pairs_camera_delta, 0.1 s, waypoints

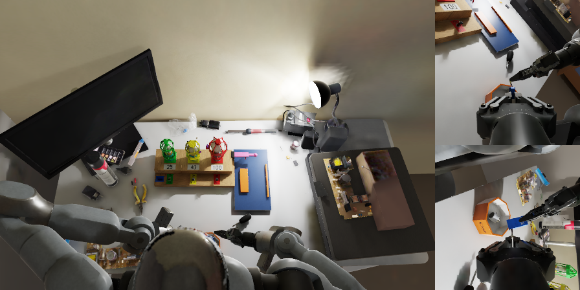R -5 331 1199, -81 1 58, -46 -63 -63, 3. L -45 343 1174, 67 25 70, 63 32 -71, 8. Camera 1305, 2 -44 -90

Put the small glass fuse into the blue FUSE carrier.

R: position x=-1 y=+2 z=-2 rotation rx=-0.1 ry=-0.1 rz=-0.1 grip=-3 | L: position x=+1 y=+0 z=-1 rotation rx=+0.0 ry=+0.2 rz=-0.1 grip=-8
